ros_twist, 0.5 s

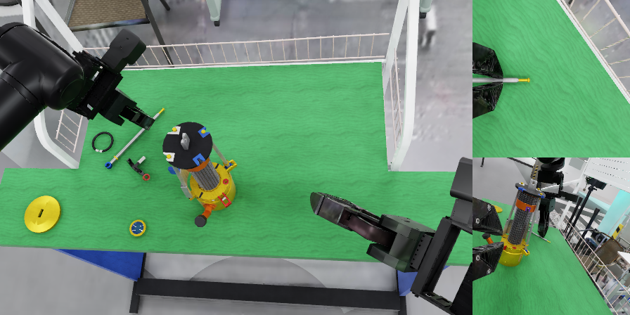R 371 -192 213, 50 77 -40, 19 -55 -82, 11. L 592 182 32, 21 -15 -97, -58 -81 0, 6. Camera 160 -200 874, 38 19 -91, 10 -98 -16

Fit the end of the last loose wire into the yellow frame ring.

right_twist: {linear: {x: 0.000, y: 0.000, z: 0.000}, angular: {x: 0.00, y: 0.00, z: 0.00}}
right_gripper: {position: 0.010}
left_twist: {linear: {x: 0.000, y: 0.000, z: 0.031}, angular: {x: 0.00, y: -0.01, z: 0.00}}
left_gripper: {position: 0.000}
